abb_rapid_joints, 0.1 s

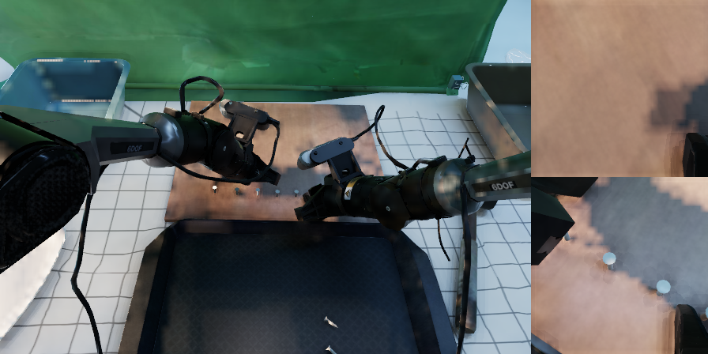R joints 30 117 -58 1 -9 0, 421 -59 21, 61 33 -72, 49 -87 1, 19. L joints -28 123 -80 0 15 0, 471 55 29, 52 -26 -81, -46 -89 -1, 0. Camera 0 47 531, 67 -3 -74, -1 -100 3
T_ROB_R: MoveAbsJ [29.9,116.6,-58.2,0.5,-9.2,0.0], vmax, fine, tool0;
T_ROB_R: g_MoveTo 18.5;
T_ROB_L: MoveAbsJ [-27.8,122.9,-80.3,0.2,15.5,0.1], vmax, fine, tool0;
T_ROB_L: g_MoveTo 0.0;

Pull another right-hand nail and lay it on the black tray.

T_ROB_R: MoveAbsJ [29.6,116.7,-58.7,-1.0,-10.4,1.1], vmax, fine, tool0;
T_ROB_R: g_MoveTo 18.1;
